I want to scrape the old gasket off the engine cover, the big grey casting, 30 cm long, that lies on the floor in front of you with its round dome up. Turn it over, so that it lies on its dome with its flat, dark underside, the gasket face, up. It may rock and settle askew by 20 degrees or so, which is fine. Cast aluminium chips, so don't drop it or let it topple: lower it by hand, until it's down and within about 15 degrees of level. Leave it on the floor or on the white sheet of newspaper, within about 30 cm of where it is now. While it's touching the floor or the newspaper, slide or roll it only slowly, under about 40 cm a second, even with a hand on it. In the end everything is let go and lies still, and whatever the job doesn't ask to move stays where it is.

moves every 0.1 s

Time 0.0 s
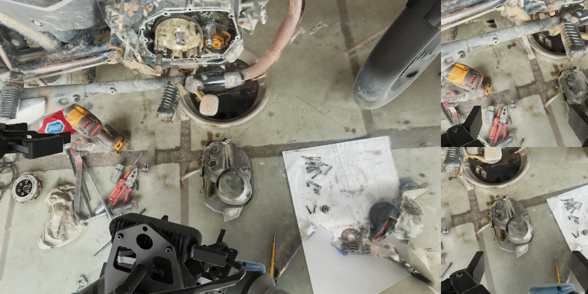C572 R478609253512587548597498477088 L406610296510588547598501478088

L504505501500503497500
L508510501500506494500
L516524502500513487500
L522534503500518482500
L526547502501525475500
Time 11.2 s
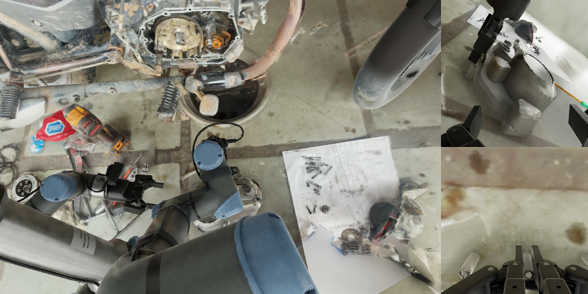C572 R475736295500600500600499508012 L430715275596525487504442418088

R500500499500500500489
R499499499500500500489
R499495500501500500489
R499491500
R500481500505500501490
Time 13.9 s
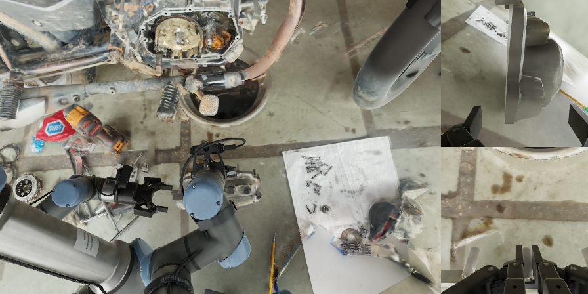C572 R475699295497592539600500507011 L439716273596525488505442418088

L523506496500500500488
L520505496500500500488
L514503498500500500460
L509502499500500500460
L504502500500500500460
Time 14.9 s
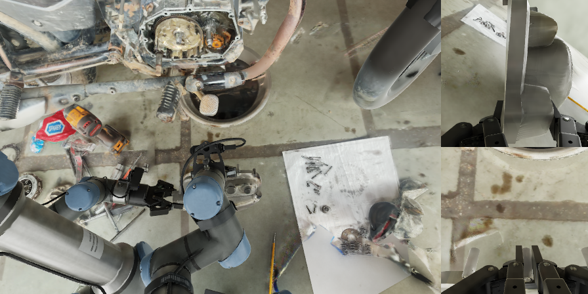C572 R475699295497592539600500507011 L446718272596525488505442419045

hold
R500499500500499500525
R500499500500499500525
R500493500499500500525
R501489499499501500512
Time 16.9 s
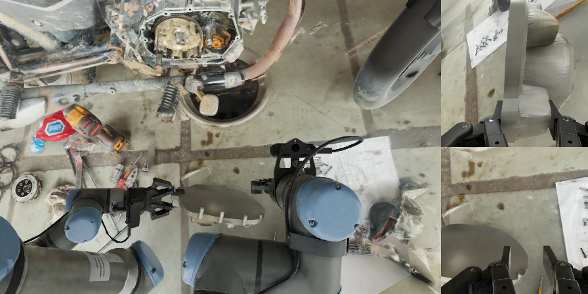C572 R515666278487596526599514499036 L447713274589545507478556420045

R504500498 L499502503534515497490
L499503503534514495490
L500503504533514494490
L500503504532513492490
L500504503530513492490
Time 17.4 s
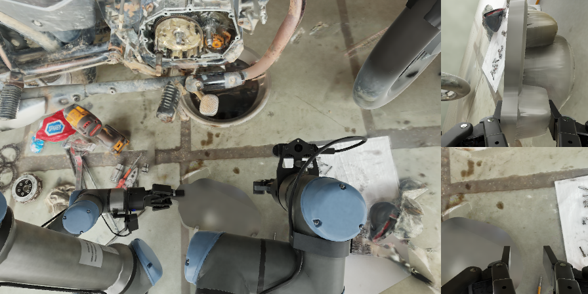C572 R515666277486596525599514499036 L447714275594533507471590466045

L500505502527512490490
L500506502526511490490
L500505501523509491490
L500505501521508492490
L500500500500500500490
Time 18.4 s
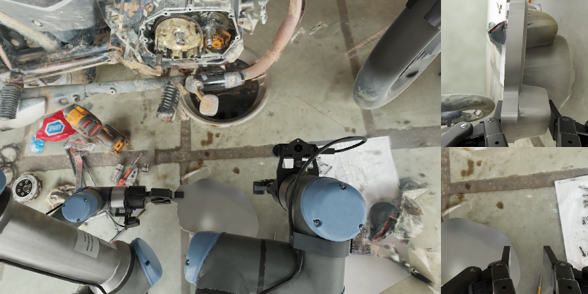C572 R516666277486596525599514499036 L446715275597524503477597489044

hold
L500498499503501499490
L500497498505502498490
L499499496510503496490
L499502495512504495490
L499504494514505494490
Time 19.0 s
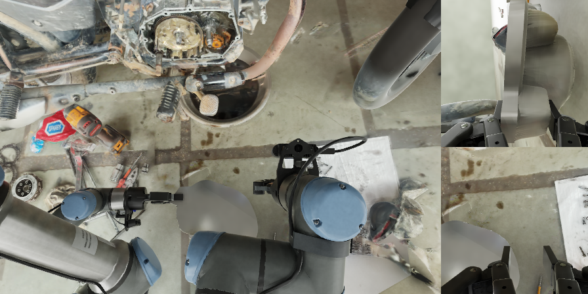C572 R516666277486596525599514499036 L446715274598518502482598502044

L499504494513505494490
L499503495510503495490
L499502497507502497490
L499501499504501498490
hold
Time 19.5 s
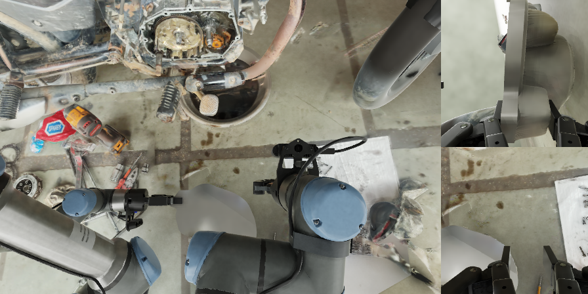C572 R516666277486596525599514499036 L446716272599513500488598515044

hold
hold
hold
L500501500500500500514
L499501500500500500514
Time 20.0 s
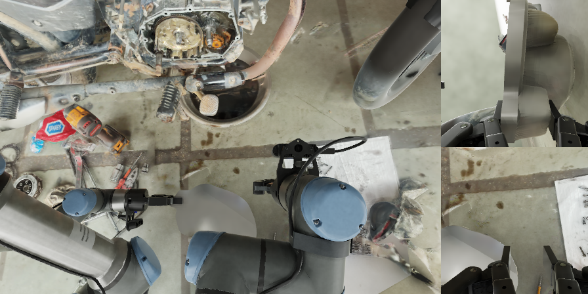C572 R516666277486596525599514499036 L446716272599512500488598516047

L499500500500500501532
L499500500500500501527
L493499500500500500519
L487498500500500500511
L474493500
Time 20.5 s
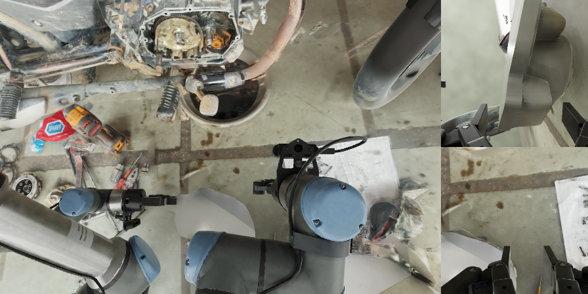C572 R516666277486596525599514499036 L443716272599512500488598515077

L467489500
L461481500500500500506
L463475500500500500506
L468469501500500500509
L474466501
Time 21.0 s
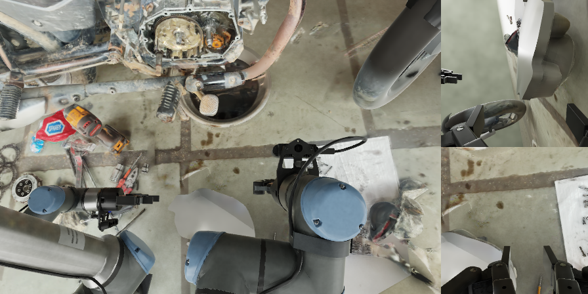C572 R516666277486596525599514499036 L427705272599512500488598515085

L484472500
L490479500
L496490500
L497496500
hold
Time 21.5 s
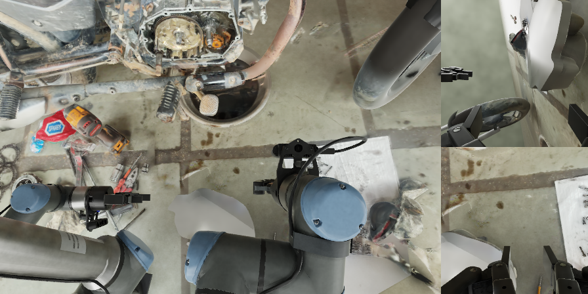C572 R516666277486596525599514499036 L424698272599512500488598515087

hold
hold
hold
hold
hold
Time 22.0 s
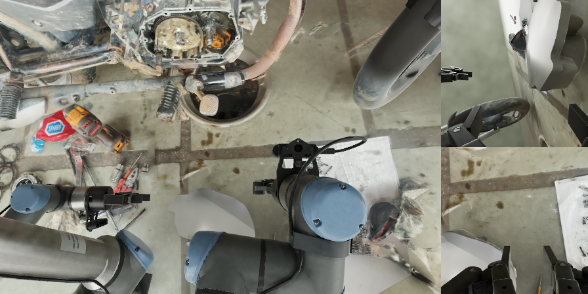C572 R516666277486596525599514499036 L424699272599512500488598515087

hold
hold
hold
hold
hold
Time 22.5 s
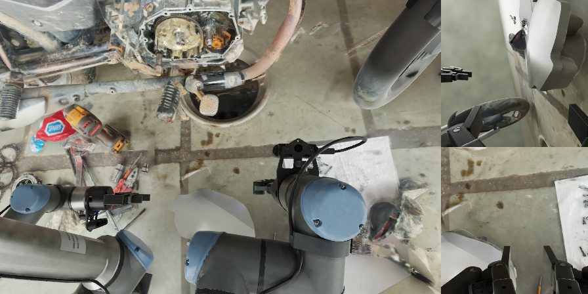C572 R516666277486596525599514499036 L423699272599512500488598515087

done
